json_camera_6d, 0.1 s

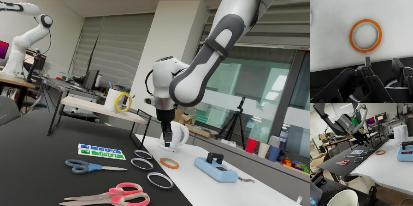R 50 164 658, 5 91 41, 10 41 -91, 39. Camera 264, 30 -95 0
{"arm": {"position": [0.050, 0.164, 0.658], "rotation": [0.993, -0.090, 0.071, 0.102, 0.406, -0.908], "gripper": 0.039}}

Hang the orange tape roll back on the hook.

{"arm": {"position": [0.068, 0.199, 0.683], "rotation": [0.949, -0.273, 0.160, 0.243, 0.304, -0.921], "gripper": 0.039}}
